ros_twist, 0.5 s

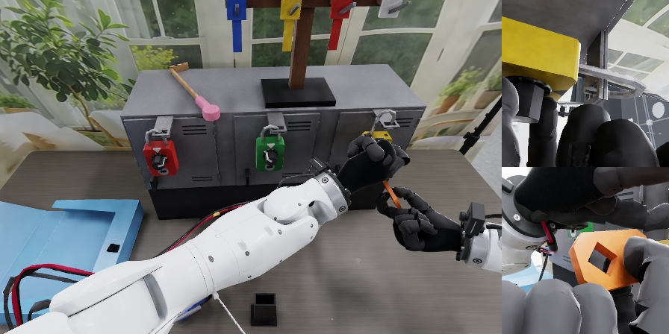R 466 -285 264, 71 45 54, 13 -84 54, 5, tips -25 -146 194, -15 -148 187, -16 -120 109, -5 -119 103, 9 -115 89. L 538 -276 305, 86 -34 -39, 5 -70 71, 20, tips -29 158 176, -16 174 173, -9 140 101, 4 137 77, 16 137 66. Camera 78 -9 697, 73 0 -69, 0 -100 0

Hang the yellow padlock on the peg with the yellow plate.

right_twist: {linear: {x: -0.049, y: -0.004, z: -0.001}, angular: {x: -0.15, y: -0.02, z: 0.00}}
right_gripper: {position: 0.000}
right_thumb: {thumb_x: 0.000, thumb_y: 0.000, thumb_z: 0.000}
right_index: {index_x: 0.000, index_y: 0.000, index_z: 0.000}
right_middle: {middle_x: 0.000, middle_y: 0.000, middle_z: 0.000}
right_ring: {ring_x: 0.000, ring_y: 0.000, ring_z: 0.000}
right_little: {little_x: 0.000, little_y: 0.000, little_z: 0.000}
left_twist: {linear: {x: 0.000, y: 0.000, z: 0.001}, angular: {x: 0.00, y: 0.00, z: 0.00}}
left_gripper: {position: 0.000}
left_thumb: {thumb_x: 0.000, thumb_y: 0.000, thumb_z: 0.000}
left_index: {index_x: 0.000, index_y: 0.000, index_z: 0.000}
left_middle: {middle_x: 0.000, middle_y: 0.000, middle_z: 0.000}
left_ring: {ring_x: 0.000, ring_y: 0.000, ring_z: 0.000}
left_little: {little_x: 0.000, little_y: 0.000, little_z: 0.000}
